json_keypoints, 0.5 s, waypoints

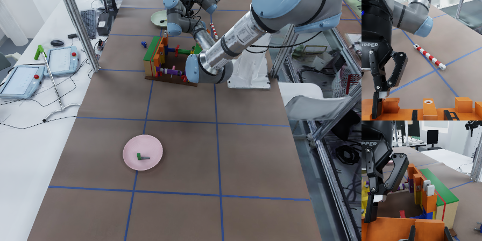R 450 -293 201, 45 77 -46, 86 -51 -1, 41. L 370 -221 220, -35 -57 -74, -86 51 2, 40. Camera 377 1112 1026, 3 -58 -82, -100 -4 0
{"right": {"points": [396.4, -385.0, 256.3, 423.7, -277.3, 201.6, 475.9, -308.1, 200.8]}, "left": {"points": [412.7, -153.0, 308.9, 344.6, -205.8, 220.2, 395.9, -236.5, 219.2]}}

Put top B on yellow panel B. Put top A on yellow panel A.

{"right": {"points": [396.2, -385.1, 256.2, 441.0, -287.7, 201.2, 458.4, -297.9, 200.9]}, "left": {"points": [405.4, -162.8, 295.7, 336.9, -215.6, 207.2, 388.6, -246.4, 206.0]}}
